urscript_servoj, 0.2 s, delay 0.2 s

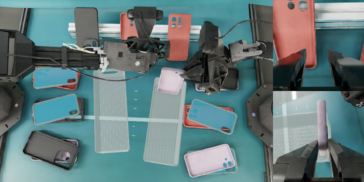R joints -30 -23 55 58 29 -63, 92 -149 139, -4 72 -69, 97 -13 -20, 11. L joints 9 33 -14 41 70 -96, 203 -24 95, 63 1 -78, -1 -100 -2, 28. Camera -158 -31 790, 28 3 -96, 4 -100 -2
servoj([-0.5226, -0.3992, 0.9575, 1.0107, 0.5044, -1.0937]) # right
rq_move(214) # right
servoj([0.1543, 0.5802, -0.2357, 0.7226, 1.2199, -1.6669]) # left
rq_move(150) # left

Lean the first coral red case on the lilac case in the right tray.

servoj([-0.5228, -0.3983, 0.9568, 1.0107, 0.5049, -1.0926]) # right
rq_move(255) # right
servoj([0.1633, 0.5807, -0.2057, 0.7799, 1.1921, -1.7201]) # left
rq_move(149) # left
